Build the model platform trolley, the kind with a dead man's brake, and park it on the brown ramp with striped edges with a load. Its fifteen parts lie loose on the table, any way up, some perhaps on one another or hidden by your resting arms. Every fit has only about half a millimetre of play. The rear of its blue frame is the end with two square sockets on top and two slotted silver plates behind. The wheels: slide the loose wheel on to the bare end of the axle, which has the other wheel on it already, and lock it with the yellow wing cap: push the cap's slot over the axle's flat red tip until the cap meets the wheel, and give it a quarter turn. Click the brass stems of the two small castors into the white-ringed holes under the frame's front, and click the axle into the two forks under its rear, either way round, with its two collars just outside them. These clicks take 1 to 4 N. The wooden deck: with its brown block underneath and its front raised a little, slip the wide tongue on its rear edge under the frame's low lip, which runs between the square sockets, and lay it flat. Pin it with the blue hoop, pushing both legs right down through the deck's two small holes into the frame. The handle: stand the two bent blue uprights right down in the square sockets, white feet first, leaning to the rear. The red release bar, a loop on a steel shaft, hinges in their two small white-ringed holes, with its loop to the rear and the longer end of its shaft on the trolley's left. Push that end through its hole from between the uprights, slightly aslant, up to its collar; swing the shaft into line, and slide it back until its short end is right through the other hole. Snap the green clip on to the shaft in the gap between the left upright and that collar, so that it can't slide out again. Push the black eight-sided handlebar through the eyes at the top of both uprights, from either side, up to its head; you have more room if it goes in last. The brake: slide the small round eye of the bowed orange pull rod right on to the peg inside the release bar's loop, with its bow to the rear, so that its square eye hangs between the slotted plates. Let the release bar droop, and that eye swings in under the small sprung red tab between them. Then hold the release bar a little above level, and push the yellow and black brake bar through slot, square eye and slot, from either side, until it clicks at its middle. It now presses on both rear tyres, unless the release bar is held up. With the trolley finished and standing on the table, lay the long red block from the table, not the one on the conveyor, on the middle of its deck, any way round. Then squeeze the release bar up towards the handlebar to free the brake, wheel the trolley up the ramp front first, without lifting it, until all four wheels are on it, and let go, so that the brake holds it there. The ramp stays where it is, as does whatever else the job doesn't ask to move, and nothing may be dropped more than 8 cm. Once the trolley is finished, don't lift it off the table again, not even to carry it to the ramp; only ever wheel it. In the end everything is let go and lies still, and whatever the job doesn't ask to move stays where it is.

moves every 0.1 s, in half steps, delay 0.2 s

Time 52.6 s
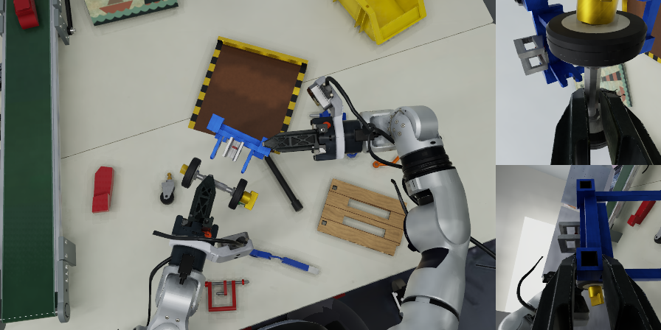C570 R504687322400506495504594534018e562677291 L486695314524504597481598500009e446698238

L517492510
L516492510
L516492510
L515494505
